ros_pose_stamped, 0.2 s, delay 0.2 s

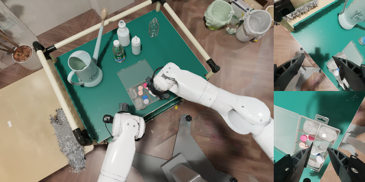R 569 -31 60, 9 10 -99, -95 -30 -11, 52. L 520 190 137, 31 5 -95, 77 -60 21, 85. Camera 390 166 940, 25 -13 -96, -49 -87 -1
right_pose: {position: {x: 0.5686, y: -0.0307, z: 0.0604}, orientation: {x: -0.808, y: 0.586, z: -0.004, w: 0.067}}
right_gripper: {position: 0.0517}
left_pose: {position: {x: 0.5195, y: 0.1904, z: 0.1365}, orientation: {x: 0.882, y: 0.443, z: 0.150, w: 0.045}}
left_gripper: {position: 0.0851}

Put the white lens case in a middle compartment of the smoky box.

right_pose: {position: {x: 0.5672, y: -0.0310, z: 0.0528}, orientation: {x: -0.808, y: 0.586, z: -0.001, w: 0.062}}
right_gripper: {position: 0.0667}
left_pose: {position: {x: 0.5195, y: 0.1903, z: 0.1365}, orientation: {x: 0.882, y: 0.444, z: 0.151, w: 0.045}}
left_gripper: {position: 0.0858}
